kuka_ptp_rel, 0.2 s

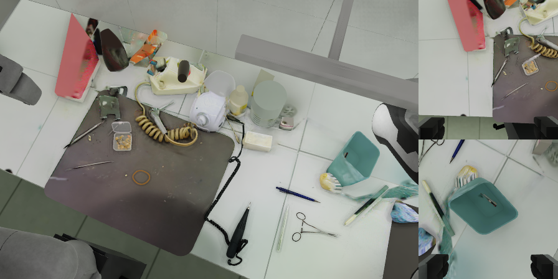R joints -21 28 23 -105 -14 129 -70, 643 -340 194, -1 0 -100, 84 55 -1, 76. L joints 13 -34 21 -150 12 119 68, 308 553 337, 4 0 -100, 3 -100 0, 78. Camera 112 -33 1105, 33 14 -93, 39 -92 0

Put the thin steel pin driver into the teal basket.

END
